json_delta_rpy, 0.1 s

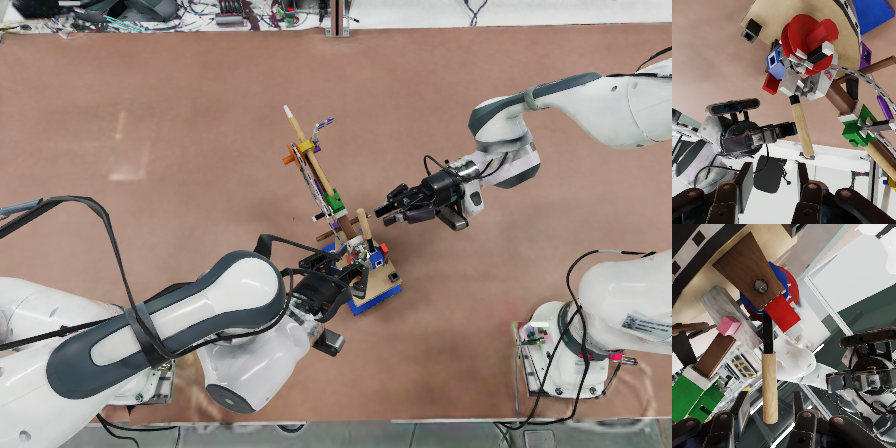R 229 -87 225, -43 90 -2, -73 -34 60, 37. L 123 -11 303, 69 -50 -52, 42 86 -27, 37. Camera -85 18 1042, 34 0 -94, -1 -100 -1

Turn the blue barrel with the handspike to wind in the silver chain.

{"right": {"grip": 0.43}, "left": {"position": {"x": -4.9, "y": 3.2, "z": 7.2}, "rotation": {"roll": 0.8, "pitch": -0.4, "yaw": -1.7}, "grip": 0.43}}
